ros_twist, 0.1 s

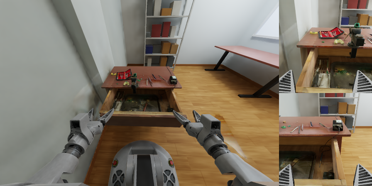R 346 -261 79, 93 -1 -36, -1 -100 0, 119. L 352 259 98, 95 0 -33, 0 -100 1, 119. Base. Camera 54 24 512, 74 0 -67, 0 -100 -1

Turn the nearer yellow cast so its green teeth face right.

right_twist: {linear: {x: 0.000, y: 0.000, z: 0.000}, angular: {x: 0.00, y: 0.00, z: 0.00}}
right_gripper: {position: 0.119}
left_twist: {linear: {x: 0.000, y: 0.000, z: 0.000}, angular: {x: 0.00, y: 0.00, z: 0.00}}
left_gripper: {position: 0.119}
cmd_vel: {linear: {x: 0.040, y: -0.022}, angular: {z: 0.00}}
